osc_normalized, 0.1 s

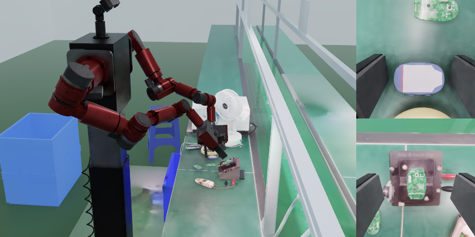R 544 -62 115, 64 1 -77, 2 -100 0, 66. L 498 105 19, 8 -47 -88, -98 -17 0, 59. Camera 516 -1774 893, -10 93 -34, 99 10 0

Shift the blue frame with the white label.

[0.000, 0.000, 0.000, 0.000, 0.000, 0.000, -0.69, 0.000, 0.000, 0.000, 0.000, 0.000, 0.000, -0.44]
